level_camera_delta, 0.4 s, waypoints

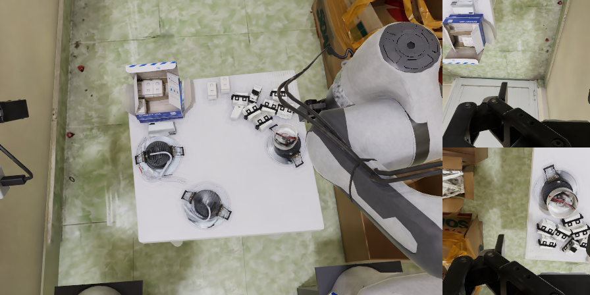R 220 737 310, 0 99 16, -99 3 -15, 88. L -357 569 247, -3 88 48, -100 1 -9, 88. Camera 952, 0 95 31, 100 0 0

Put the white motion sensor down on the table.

R437627518481499500500
